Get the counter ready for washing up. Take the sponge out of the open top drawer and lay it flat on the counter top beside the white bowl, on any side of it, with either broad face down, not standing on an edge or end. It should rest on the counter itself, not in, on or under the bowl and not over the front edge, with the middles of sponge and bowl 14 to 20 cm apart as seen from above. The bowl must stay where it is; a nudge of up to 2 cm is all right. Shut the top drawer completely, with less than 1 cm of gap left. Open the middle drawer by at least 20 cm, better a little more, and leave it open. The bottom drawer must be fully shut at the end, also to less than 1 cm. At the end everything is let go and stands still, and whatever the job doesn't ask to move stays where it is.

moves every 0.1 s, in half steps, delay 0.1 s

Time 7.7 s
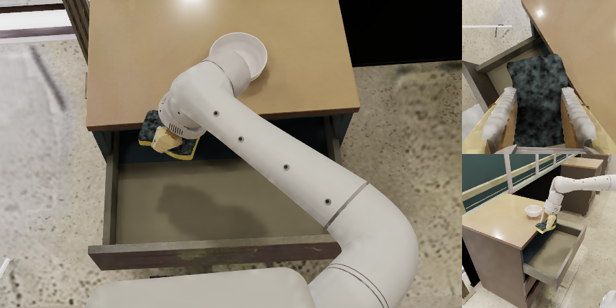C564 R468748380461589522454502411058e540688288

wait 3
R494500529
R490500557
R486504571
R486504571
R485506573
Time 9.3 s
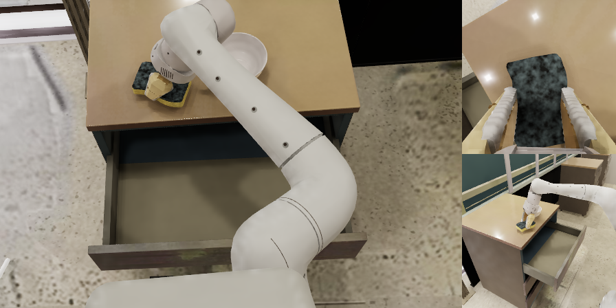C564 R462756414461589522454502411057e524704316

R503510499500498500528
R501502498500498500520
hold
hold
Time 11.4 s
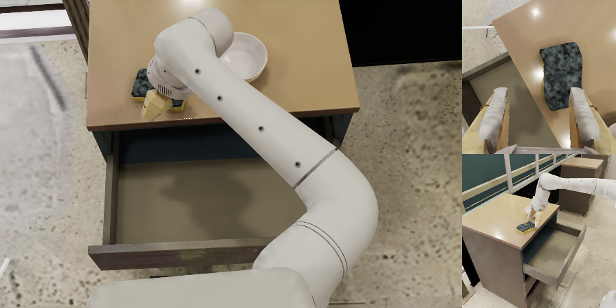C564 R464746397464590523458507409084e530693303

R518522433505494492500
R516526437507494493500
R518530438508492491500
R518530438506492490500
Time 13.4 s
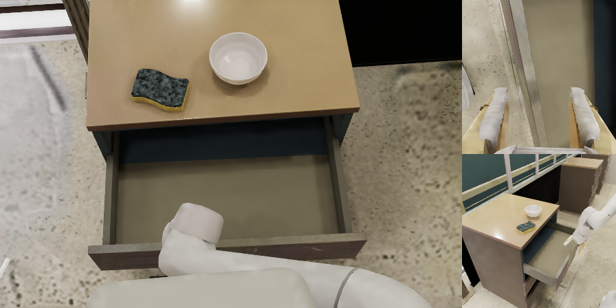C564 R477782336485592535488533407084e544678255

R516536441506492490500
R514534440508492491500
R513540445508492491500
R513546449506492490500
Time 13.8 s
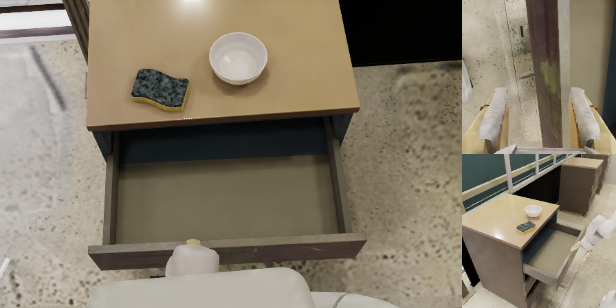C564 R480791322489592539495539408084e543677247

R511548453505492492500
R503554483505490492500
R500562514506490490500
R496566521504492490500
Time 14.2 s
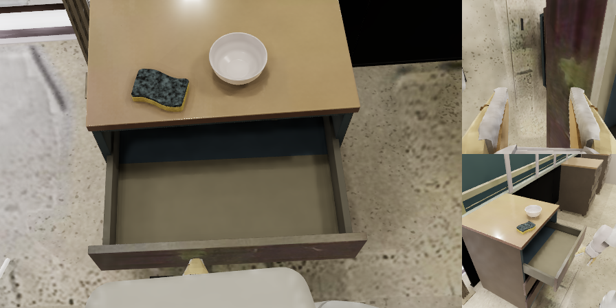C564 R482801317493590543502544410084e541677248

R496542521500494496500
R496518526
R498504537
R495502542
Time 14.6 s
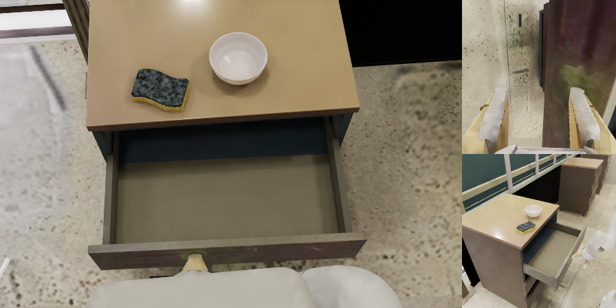C564 R482808322494590544507544411084e539679261

R495500556
R495500565
R495500572
R495500572
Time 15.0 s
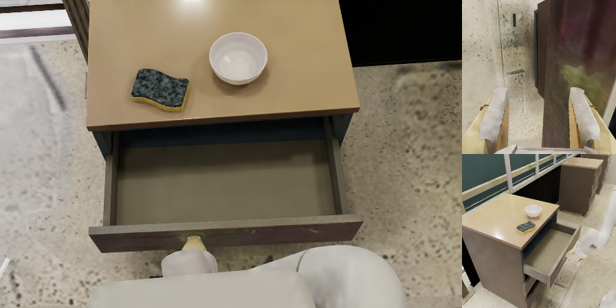C564 R481808333494590544507544411084e539681270

R494500574
R494500577
R495500572
R495500572
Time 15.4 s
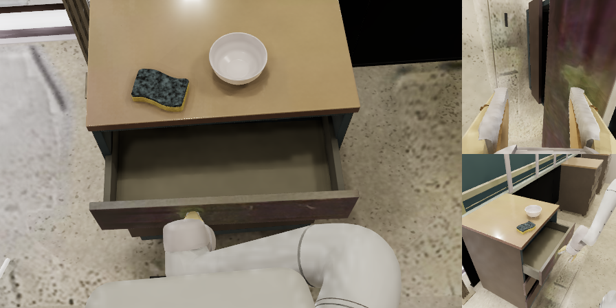C564 R480808346494590544507544410084e538683278

R495500575
R494500574
R494500574
R495500575
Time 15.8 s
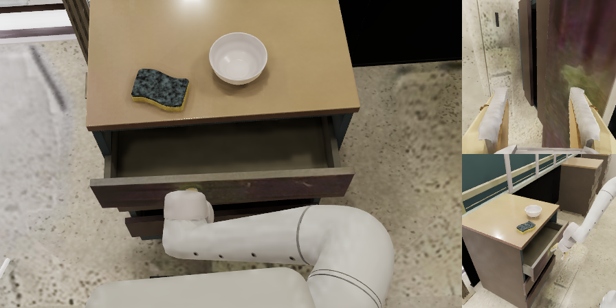C564 R479808361494590544507544410084e536687288

R497502573
R496500566
R495500556
R497500546
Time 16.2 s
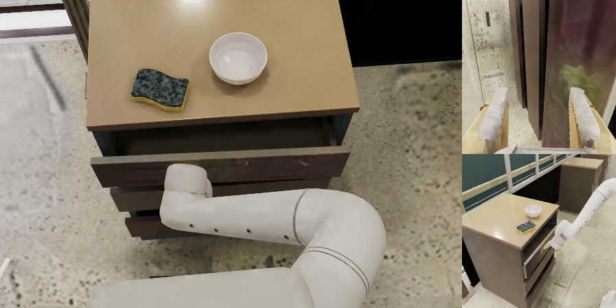C564 R478808374494590544507544410084e534690295

R498500537
R499500532
R499500528
R500500519
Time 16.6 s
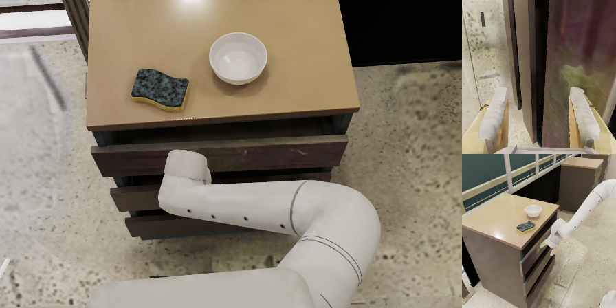C564 R478808380494590544507544410084e533692299

R501498510
R503498507
R503498502
R504498498
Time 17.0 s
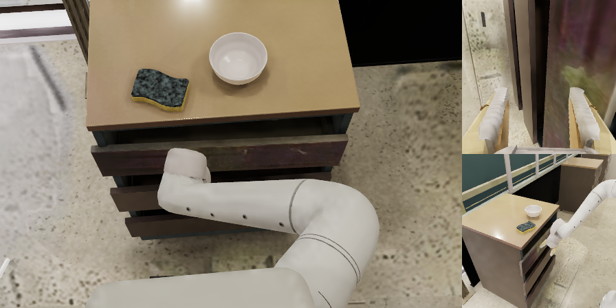C564 R477808380494590543507543410083e532692299

R503498495
R503500492
R500500496
hold
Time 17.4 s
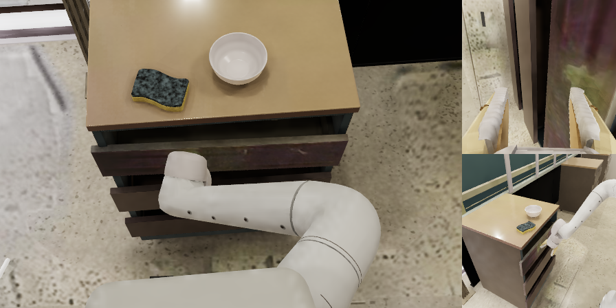C564 R478808379494590544506544410084e533692299

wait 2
R503526492507500500500
R503554483513500501500
R503574483512498500500
R501578494513500499500
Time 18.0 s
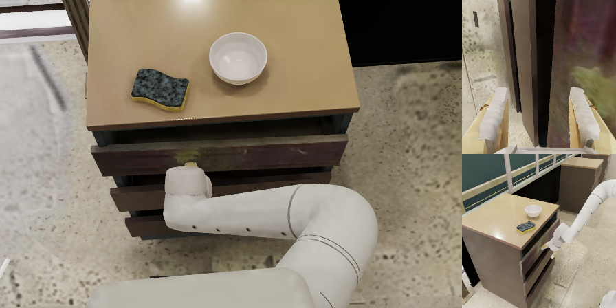C564 R478813378493587549506549413084e532692299

R501578498513500499500
R499578497512498500500
R502580501512498500500
R503580502513500499500
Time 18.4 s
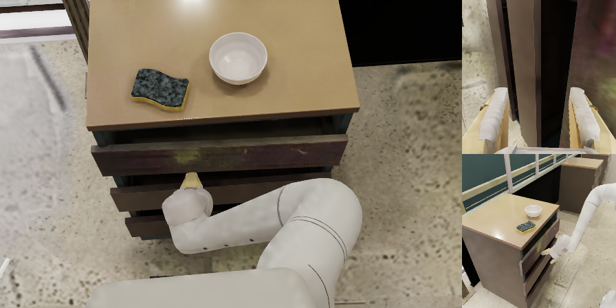C564 R478829379492580560505560420084e529700309

R501578513508500498500
R501576522504500500500
R501570532504502500500
R504566538501502498496
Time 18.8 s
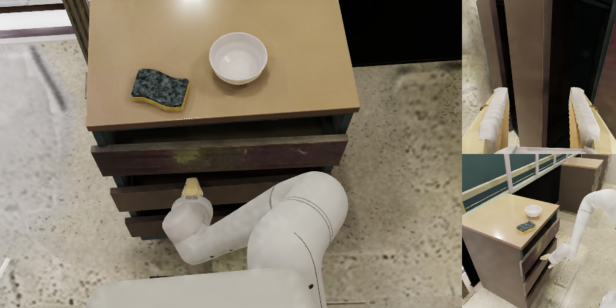C564 R477841382492576565506565425084e527710319

R501560548498502499495
R499556551
R499556551500500500486
R499558551500500500486
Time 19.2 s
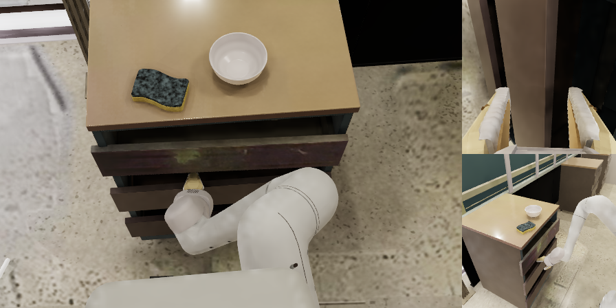C564 R477854392492575566505566425077e524721328

R500540533498500499492
R502518508498500499483
R503502495500500500484
R503502480501500498491
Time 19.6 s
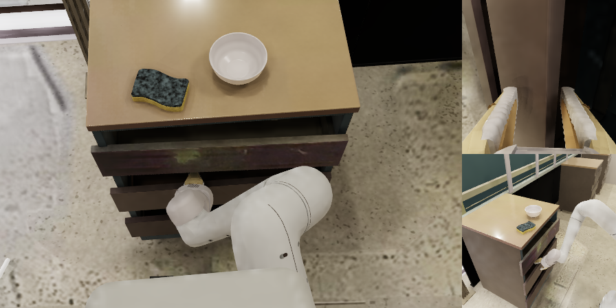C564 R477860397492575565505566425056e523727332

R505500470
R502500452
R504504429
R506508419
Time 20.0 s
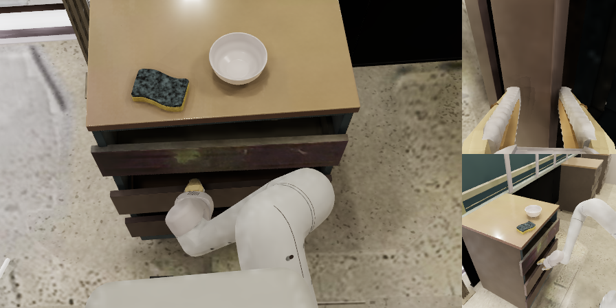C564 R477859393493574567505567426051e524726331

R506508419
R505508421
R504508418
R505510421
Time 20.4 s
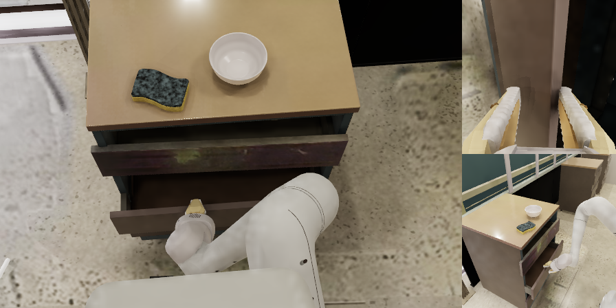C564 R478859376493574567505567426051e527725329

R505510421
R504510418
R504510418
R504510418
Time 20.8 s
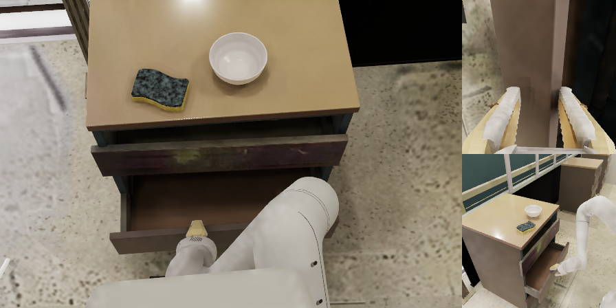C564 R479859362493574567505567426051e529726328

R504510418
R503510419
R503510419496498500509
R504510418496498500509
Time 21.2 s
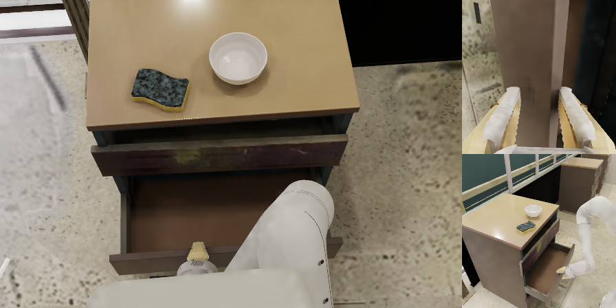C564 R480859349493574567505567426051e529728328

R502508440497498501505
R501494472497500501525
R500482493497500501525
R501440498500500500514
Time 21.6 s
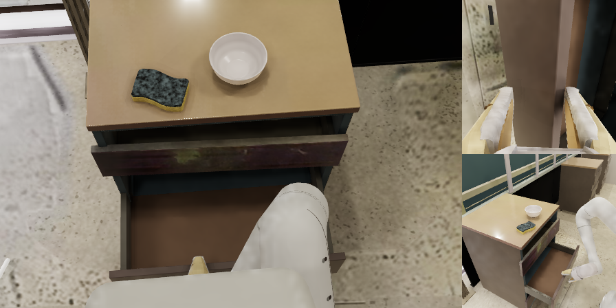C564 R481859338493575565505566425071e529731329

R503406495
R500384493
R502382489
R502426497
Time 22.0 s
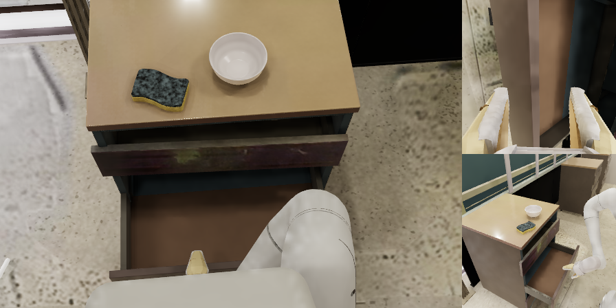C564 R481841335493576564506564424084e535714315

R502472504
hold
hold
hold
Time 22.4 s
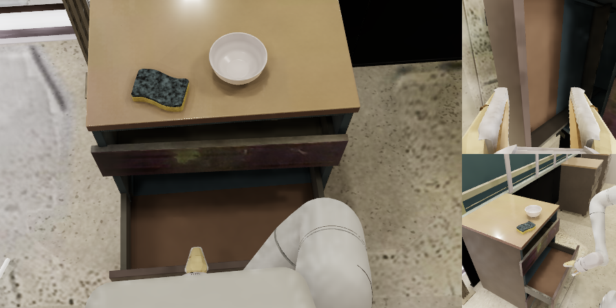C564 R481835335493575565505566425084e538706306

hold
hold
hold
hold
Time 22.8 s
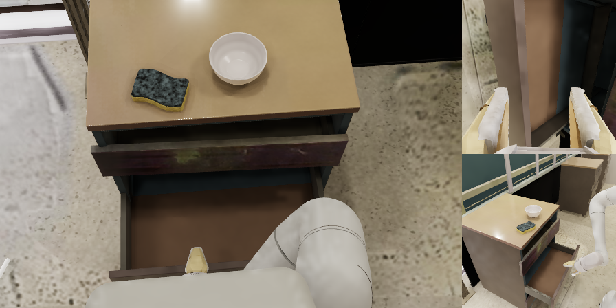C564 R481835335493575565505566425084e538707307

hold
hold
hold
hold
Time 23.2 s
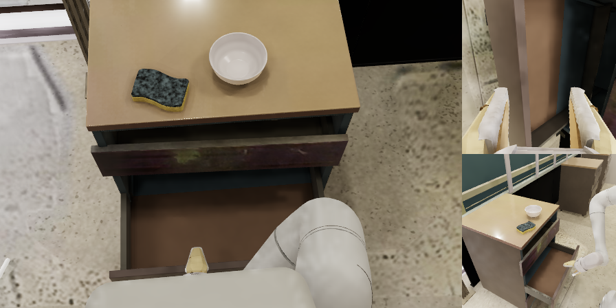C564 R481835335493575565505566425084e538707307

hold
hold
hold
hold
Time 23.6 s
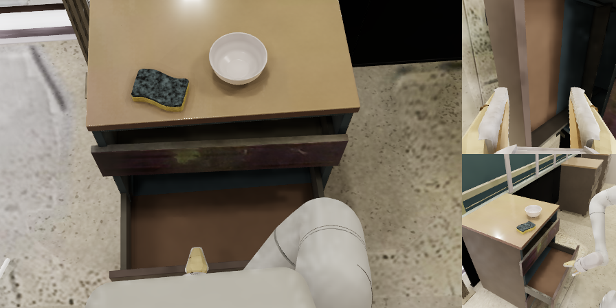C564 R481835335493575565505566425084e538707307

done
